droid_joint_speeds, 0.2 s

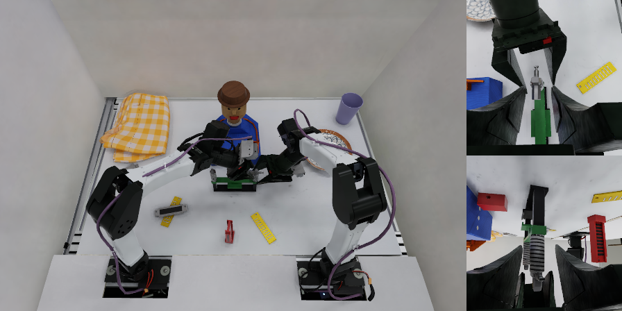R joints 19 105 75 -55 -30 95, 297 -83 95, -10 50 -86, -97 -25 -4, 47. L joints -38 101 70 -9 44 33, 293 -59 143, 0 -89 -46, -100 2 -3, 39. Camera -139 -17 935, 53 2 -85, 1 -100 -2

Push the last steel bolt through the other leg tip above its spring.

[-0.04, -0.04, 0.04, -0.09, 0.00, -0.04, 0.50, 0.12, -0.14, -0.05, -0.17, 0.09, 0.10, 0.59]
